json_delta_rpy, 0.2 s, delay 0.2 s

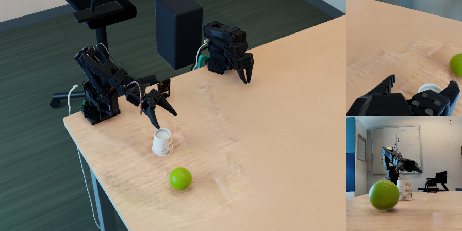R 203 117 94, 78 48 -40, 53 -84 4, 72. Camera 1017 -431 998, -61 42 -68, 56 83 0

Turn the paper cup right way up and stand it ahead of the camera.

{"arm": {"position": {"x": 9.8, "y": -6.2, "z": -4.3}, "rotation": {"roll": 2.2, "pitch": -2.6, "yaw": -2.8}, "grip": 0.69}}
